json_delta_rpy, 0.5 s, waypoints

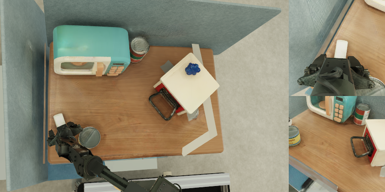R 231 256 46, 41 26 -87, 50 -86 -3, 44. Camera 138 258 932, 22 -27 -94, -1 -96 27

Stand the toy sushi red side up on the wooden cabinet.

{"arm": {"position": {"x": 8.3, "y": -5.4, "z": -27.6}, "rotation": {"roll": -0.8, "pitch": 0.1, "yaw": -1.0}}}
